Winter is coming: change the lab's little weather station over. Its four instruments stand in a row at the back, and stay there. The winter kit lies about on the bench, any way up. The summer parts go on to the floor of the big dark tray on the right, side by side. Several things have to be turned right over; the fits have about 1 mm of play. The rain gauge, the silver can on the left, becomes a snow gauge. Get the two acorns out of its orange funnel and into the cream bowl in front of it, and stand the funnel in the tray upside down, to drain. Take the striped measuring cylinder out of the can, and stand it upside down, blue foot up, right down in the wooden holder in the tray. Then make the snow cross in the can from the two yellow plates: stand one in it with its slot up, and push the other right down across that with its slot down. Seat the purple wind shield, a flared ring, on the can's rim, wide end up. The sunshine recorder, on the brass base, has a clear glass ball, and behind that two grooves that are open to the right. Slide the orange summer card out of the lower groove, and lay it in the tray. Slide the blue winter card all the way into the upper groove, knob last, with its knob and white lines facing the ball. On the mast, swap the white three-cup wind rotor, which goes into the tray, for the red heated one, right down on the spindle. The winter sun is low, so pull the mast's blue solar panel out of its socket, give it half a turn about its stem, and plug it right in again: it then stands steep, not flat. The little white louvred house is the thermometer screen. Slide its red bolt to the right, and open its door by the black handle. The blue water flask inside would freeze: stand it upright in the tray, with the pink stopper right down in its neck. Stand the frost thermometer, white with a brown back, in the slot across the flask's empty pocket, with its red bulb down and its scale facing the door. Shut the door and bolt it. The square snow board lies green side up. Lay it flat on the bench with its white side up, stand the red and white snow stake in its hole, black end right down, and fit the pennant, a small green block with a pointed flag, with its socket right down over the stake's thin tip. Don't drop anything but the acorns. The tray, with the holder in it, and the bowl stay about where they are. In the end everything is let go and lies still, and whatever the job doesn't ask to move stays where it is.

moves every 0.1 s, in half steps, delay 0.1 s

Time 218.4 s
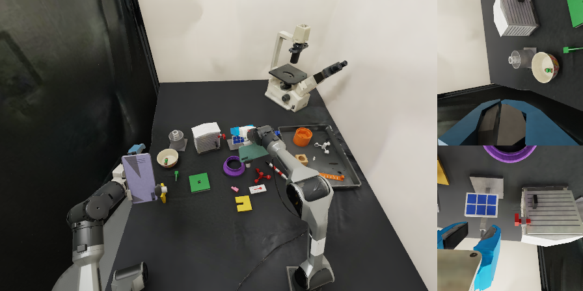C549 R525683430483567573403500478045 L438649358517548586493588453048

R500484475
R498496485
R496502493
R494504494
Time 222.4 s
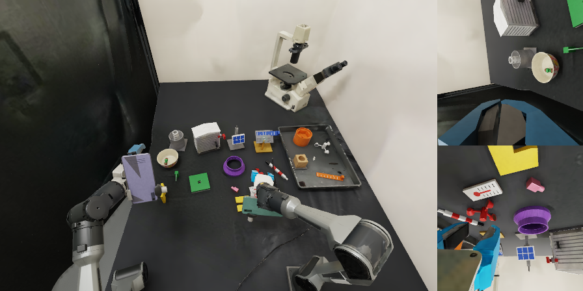C549 R549698374516571568402501522042 L438649358517548586493588453048

R505512497
R505512502
R506514506
R508520507
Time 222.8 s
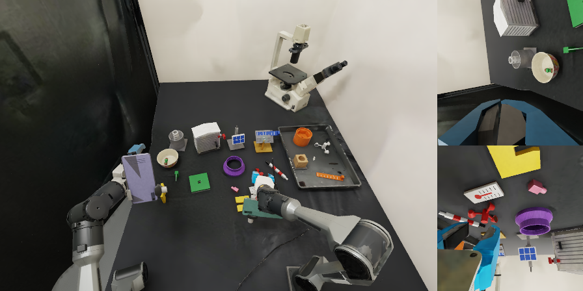C549 R549699373516570569403500522042 L438649358517548586493588453048

R510522506
R511520503
R512518500495504496500
R511516499495504496500
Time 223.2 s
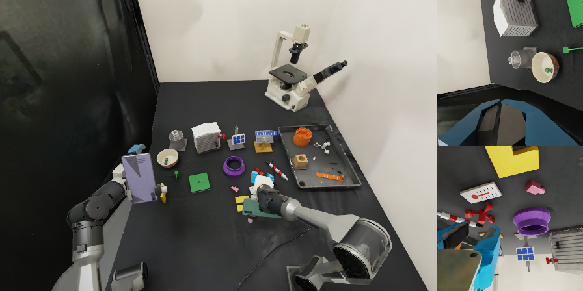C549 R548700374514570570402499521042 L438649358517548586493588453048

R512512500
R510510501
R510508501
R512508500
R512508500
R512508500
R512508500
R512508500
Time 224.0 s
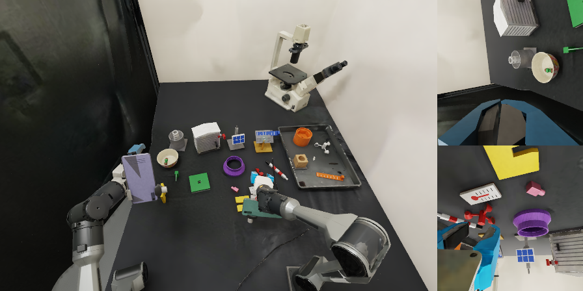C549 R548701374515570569402500521042 L438649358517548586493588453048

R511508499
R509504500
R505502502
R503502501
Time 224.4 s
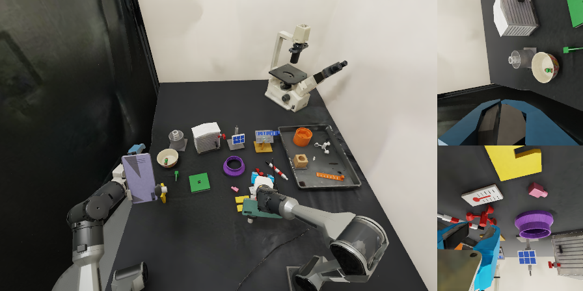C549 R549702374516571569403501522042 L438649358517548586493588453048

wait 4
R507510512
R510518522
R507520526
R498516526
R492512523504496503500
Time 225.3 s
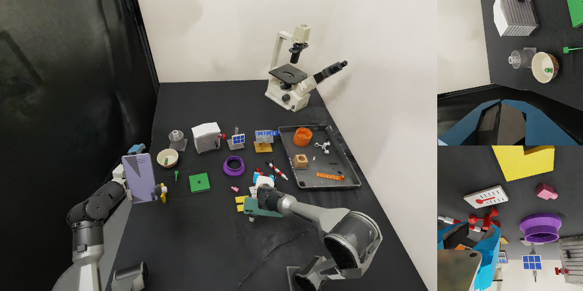C549 R552705376519572567403503524042 L438649358517548586493588453048

R491510521504496503500
R492508518
R494510515
R494512515
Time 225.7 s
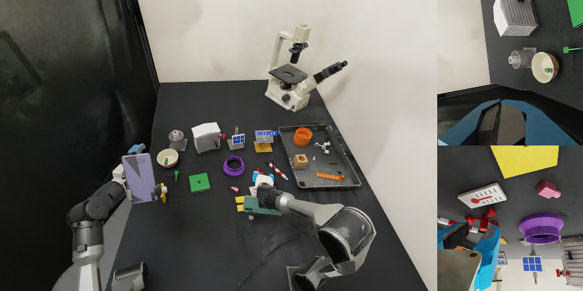C549 R552707379518571568403502524042 L438649358517548586493588453048

R494510515
R492506511
R492500507
R491498505
